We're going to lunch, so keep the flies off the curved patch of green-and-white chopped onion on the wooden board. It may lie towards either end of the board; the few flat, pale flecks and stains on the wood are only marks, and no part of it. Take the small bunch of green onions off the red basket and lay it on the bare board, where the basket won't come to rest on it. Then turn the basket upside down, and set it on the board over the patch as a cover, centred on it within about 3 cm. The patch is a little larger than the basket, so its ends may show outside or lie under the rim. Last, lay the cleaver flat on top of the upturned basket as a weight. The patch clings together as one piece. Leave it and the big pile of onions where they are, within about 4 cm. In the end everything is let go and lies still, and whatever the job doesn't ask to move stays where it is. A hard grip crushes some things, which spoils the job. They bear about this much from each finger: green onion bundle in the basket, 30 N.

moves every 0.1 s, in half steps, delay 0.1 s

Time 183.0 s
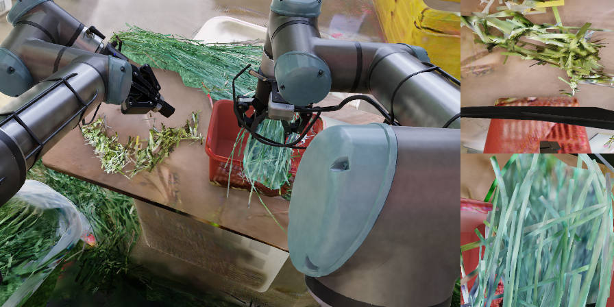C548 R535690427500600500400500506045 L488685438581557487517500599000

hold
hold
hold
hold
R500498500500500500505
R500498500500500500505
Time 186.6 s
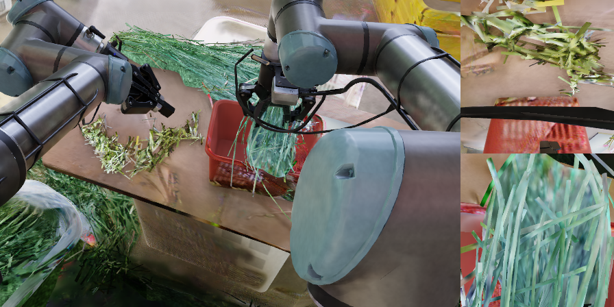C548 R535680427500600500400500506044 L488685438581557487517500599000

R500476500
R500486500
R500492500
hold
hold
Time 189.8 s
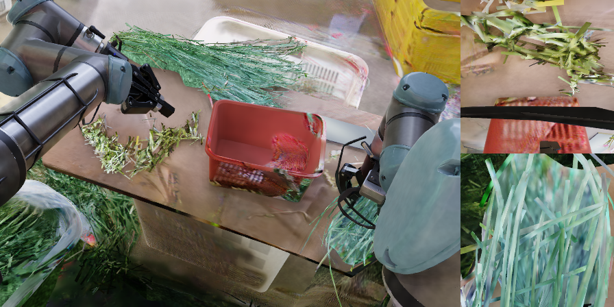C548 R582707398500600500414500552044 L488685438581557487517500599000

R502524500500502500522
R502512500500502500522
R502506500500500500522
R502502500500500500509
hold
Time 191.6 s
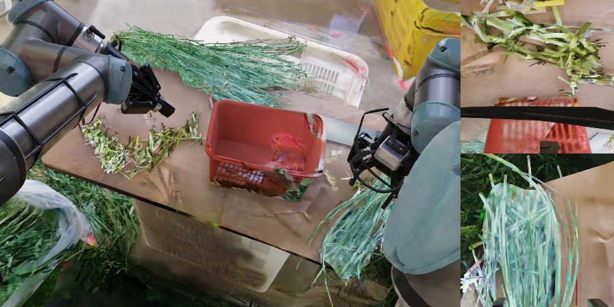C548 R582691403478597493431489571052 L488685438581557487517500599000

R486478583457606589460
R488484583457606589463
R489486577462596581474
R492488572465588574474
R495490562471574562484
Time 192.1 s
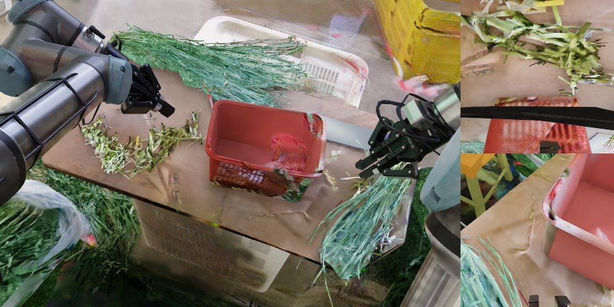C548 R579689414435576498484488598003 L488685438581557487517500599000

R496492554474562553500
R498494540482546540500
R498494530485536530500
R499496520491522519500
R499498510494514513500
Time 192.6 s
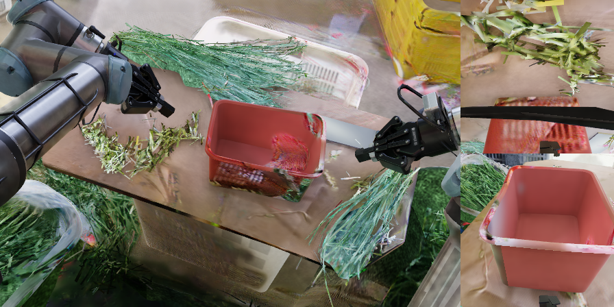C548 R579688421420560511513498599000 L488685438581557487517500599000

R497500506497508508500
hold
hold
hold
hold
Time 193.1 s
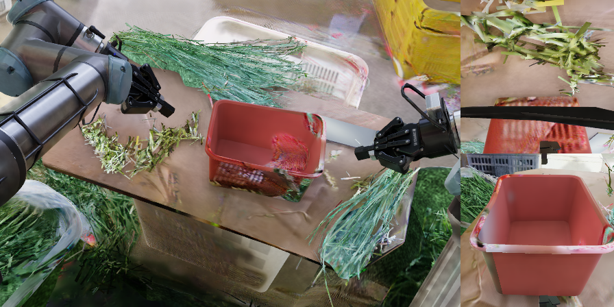C548 R579688422419557513516500599000 L488685438581557487517500599000

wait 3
R494506501 L508508497
R488512502 L517514494
R469530506 L540536488
R452544509 L561556481
R438554511 L578570477
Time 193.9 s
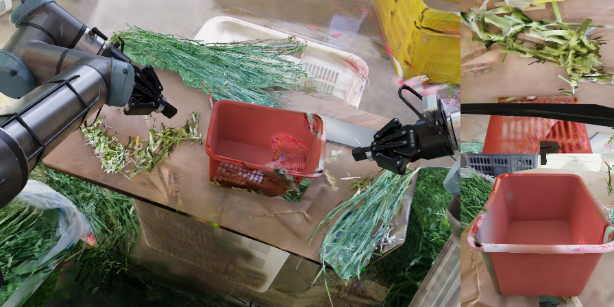C548 R576690422419557513516500599000 L491687438581557487517499599000

R428558512 L589580473498498500500
R428548512 L589568475
R430538512 L586556476
R442524510 L571540482
R452514507 L557526486
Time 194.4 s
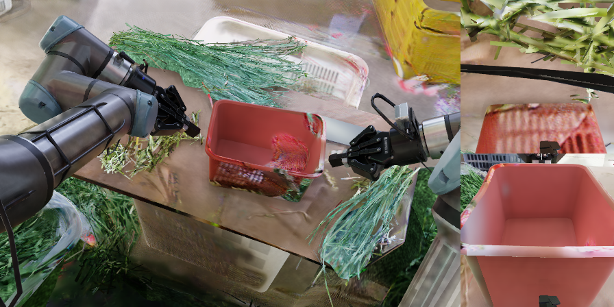C548 R566697424419557513516500599000 L504696434581557487516499599000

R469508504 L538518489
R480504501 L521512493
R488502500 L511510496
R494500501 L505508497
L503508496
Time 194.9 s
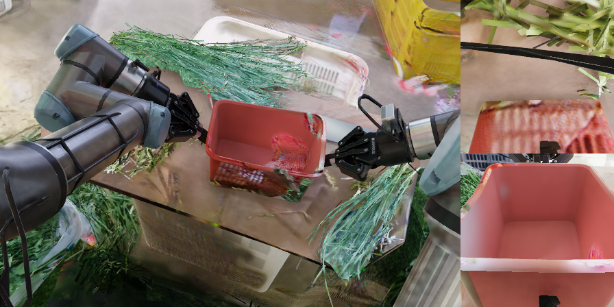C548 R563698424419557513516500599000 L508697433581557487516499599000

L503508496
L502506498
L500504498
hold
hold
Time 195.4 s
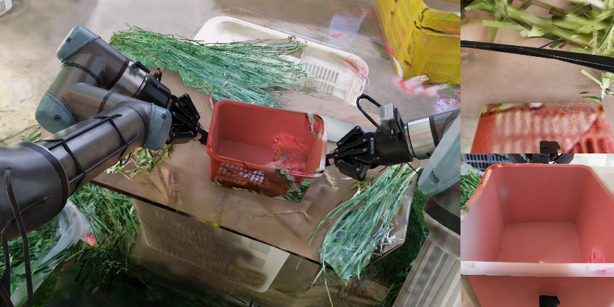C548 R562698424419557513516500599000 L508698433581557487516500599000

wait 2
R500500500 L502498500
R498502500
L504498501
R494492499501498506500 L503486496500498498500
R492482499501496510500 L501474494499496496500
R484462498503492523500 L496446485499492490500
R478444499505488533500 L491418476498490486500
R470424496506486545500 L484390469499488480500
R464410495507484552500 L479374463499486478500
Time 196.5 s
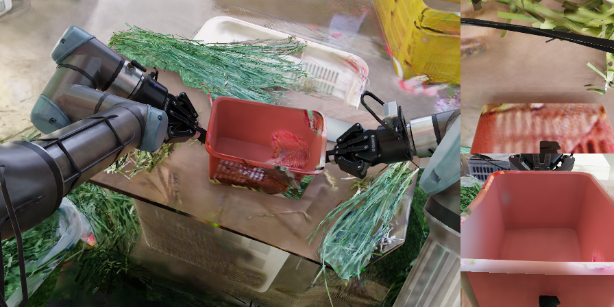C548 R561694424414550511513500599000 L507694432583555489513501599000

R460400494506484557500 L476362458500484474500
R457394492503484559500 L474356454500484474500
R455390491503484561500 L473352452500484472500
R453388491501484561500 L473352450500484472500
R451388489501484561500 L471352449500484474500
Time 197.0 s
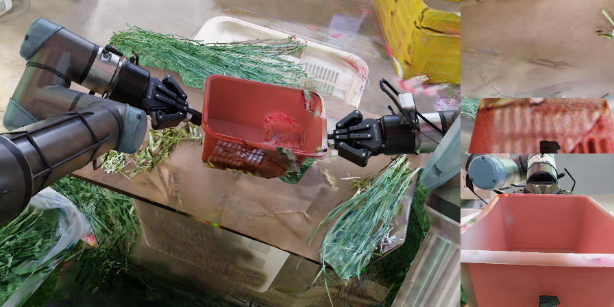C548 R556680423403523504504500600000 L503675426590544496504500600000

R449388489499484561500 L469352449500484474500
R449392489503484559500 L471358451506486475500
R451396489505484559500 L473364452510486475500
R457412490517488553500 L478384458521492479500
R463426493527490548500 L481402463531496482500
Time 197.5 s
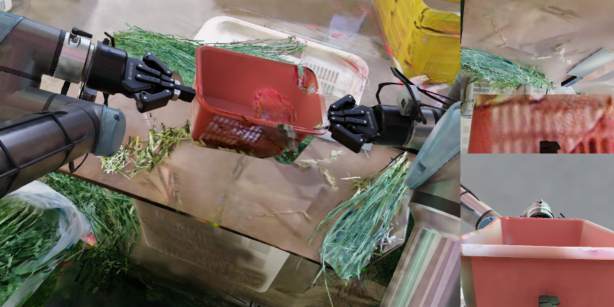C548 R549665421400493495496499600000 L498654420595532505495499600000

R472448496559502537500 L488432472562510491500
R482466497589512527500 L493456481589520499500
R488480498620524522500 L498474488620530506500
R492490499643532519500 L501486492644536511500
R494494499657536517500 L503492494658540513500
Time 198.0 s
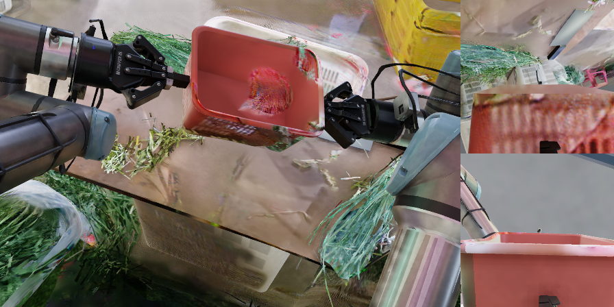C548 R546657421403476491502457590000 L495645416596525510502458591000

R494496499663538516500 L503494496666542514500
R494498499667540516500 L503494496669544517500
R494498497669542517500 L502496498671544517500
R496498497671542517500 L502498498671544517500
R496498497673542517500 L502496498673544517500
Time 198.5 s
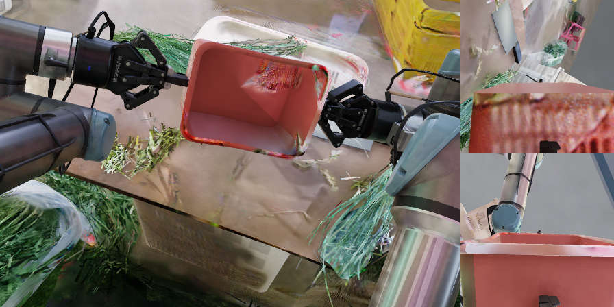C548 R546657421403476491520408534000 L495644416597524510520408534000

R496498497675542518500 L504496499677544518500
R496498499677544518500 L504496499679546518500
R496496499679544518500 L504496499681546518500
R496496499682544516500 L505496497683546519500
R494496499677544518500 L505496497677546518500
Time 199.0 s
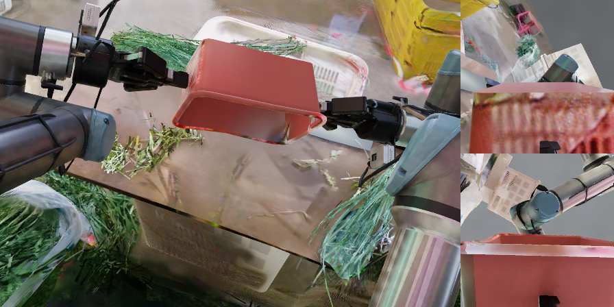C548 R546657421403476491525422442000 L495645416596525510525422442000

R496498497673542517500 L505496497673544517500
R494498497649532506500 L505496497644542523500
R494496497622524494500 L505496497615536529500
R494496497591514475500 L505496497579530542500
R496494499563508459500 L505496497549522550500
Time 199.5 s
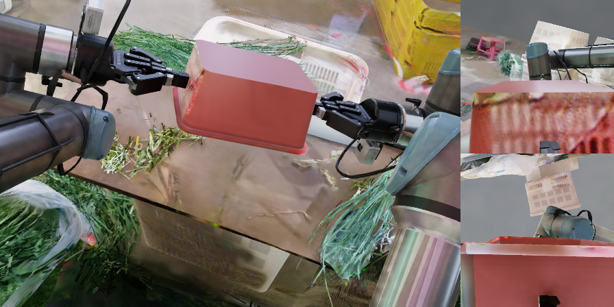C548 R546658421402480490513485402000 L495645416595529510514485402000

R498494500540504447500 L505496495526514558500
R500494500525502441500 L503496492511510562500
R502492500515500438500 L503494492503506565500
R502492500512500435500 L501492492498506566500
R502492500507500438500 L501492492497504562500
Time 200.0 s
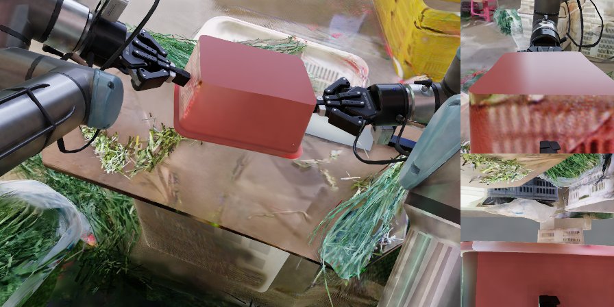C548 R546658421401507490510499400000 L495645416584553509511499401000

R500492500507500440500 L501490492496504558500
R500494500504500456500 L501490492498504542500
R498494500504500470500 L501490494498502528500
R498494500503500482500 L503490494500502516500
R498496500501500492500 L503490496501502508500
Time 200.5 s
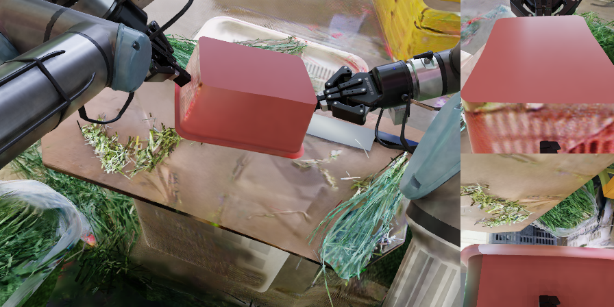C548 R547657421406534491510500400000 L494645416566575506510499401000

R498496500 L504490499
R496496499 L504492499
R496496499 L504492499
R496496499 L504492499
R496496497 L504492499
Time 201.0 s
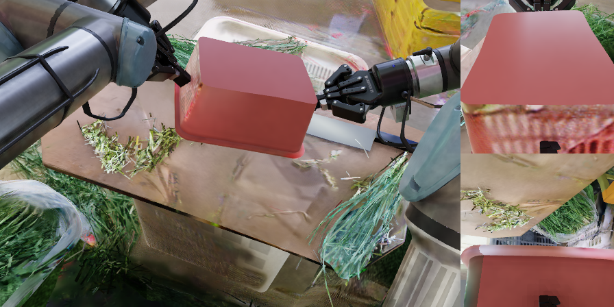C548 R547657421407535491510500400000 L494645415565576506510499400000

R496496497 L504492499
R496496497 L504492499
R496496497 L504492499
R496496499 L504492499
R496496499 L504492499
R490500503 L498498502
R481504505501500496500 L489504506501500496500
R460512514 L468518513501500494500
R443522520501500492500 L448532521501500490500
R416534532502500488500 L420558533502500488500
R393544539502500486500 L397574542502500484500
R374554548503500482500 L376588549503500482500
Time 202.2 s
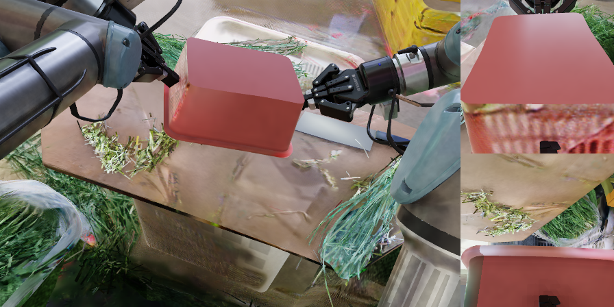C548 R541660423408539491510500400000 L488648418567574507510500401000

R359562552503500482500 L363596553503500480500
R350566557503500480500 L354602556503502480500
R346568558503500480500 L350606557503502478500
R344568558501500480500 L348606559503502478500
R342568558501500480500 L348606561503500478500
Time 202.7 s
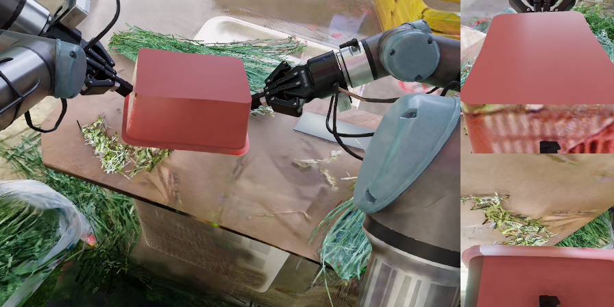C548 R518670432413549492510500400000 L465665427575566507510500400000

R353574553501500482500 L360610556503500480500
R363580551502500484500 L371614552503500480500
R394590537502500488500 L403614540502500484500
R421598527501500490500 L429614528502500488500
R449594517501500494500 L457604518501500492500
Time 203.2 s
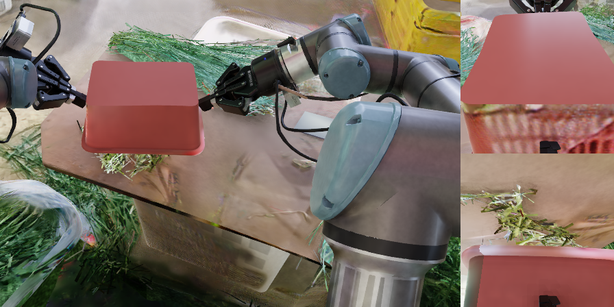C548 R499682440418556492509500400000 L446682434580559508510500401000

R468588510 L478592511
R481570503 L491572507
R490556501 L497554504
R492538497 L500534502
R494522497 L502520500
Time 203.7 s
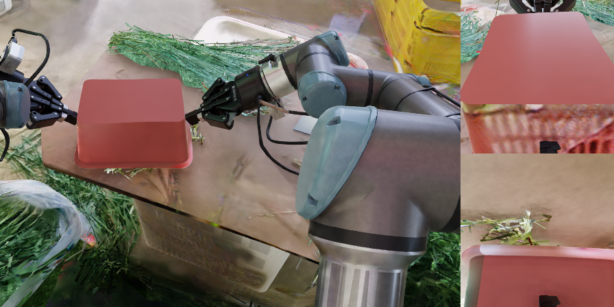C548 R496693441418557492509500400000 L443693436581558508510500401000

R494512497 L502510500
R494506497 L504504501
R496504497
R496502497
R496502497
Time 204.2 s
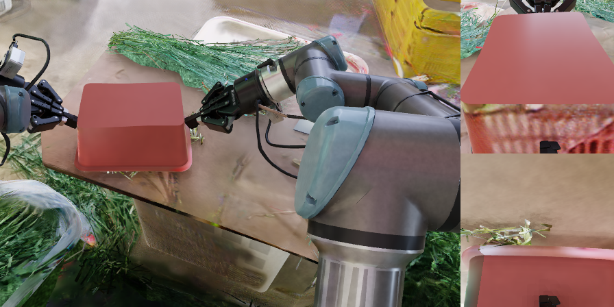C548 R496695441418557492509500400000 L442695436581557508510500401000

R496502497
R506492499 L495490493
R516484500 L484482487
R546462503 L469458461
R574440507 L457432437
R619424513501506490500 L460410401
R651416516500510484500 L468394370
R681420518498518473540 L480392360
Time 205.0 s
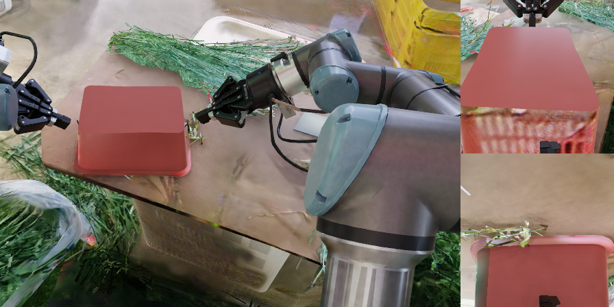C548 R506688442419559493508499400000 L438688427582557508510499400000

R701424519497522465540 L487394357
R711430521496526459540 L493408372
R717434520496528455540 L494420388
R723444521496530455540 L496438415
R725454521496530455531 L497452435
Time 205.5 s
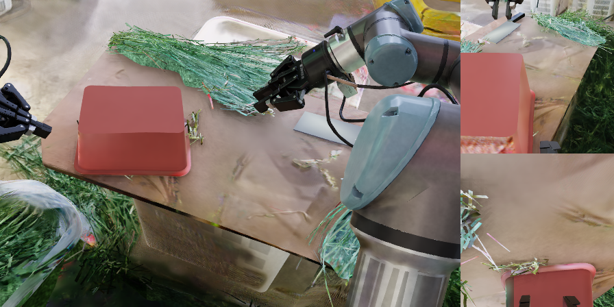C548 R533679445430571500498497400035 L437675409582557508510500400000

R727480521496528459519 L498468459
R727502521495524463520 L498480475
R727522521497522465510 L498488488
R727536521497522467500 L499492494
R720546518496520469500 L499494496
